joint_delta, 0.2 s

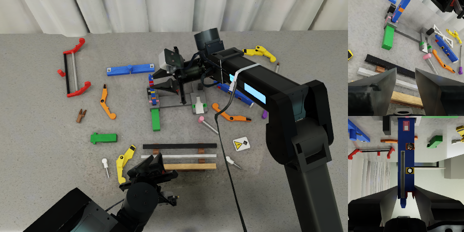R joints 16 152 115 -20 -64 -54, 502 59 152, -1 93 -35, -100 -2 0, 27. L joints -41 113 13 69 -18 130, 292 71 121, 81 -29 -50, 3 -84 54, 26. Camera 148 36 761, 37 -4 -93, -9 -100 0

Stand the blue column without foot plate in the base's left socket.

R500506495509501504473 L500500500500500500499
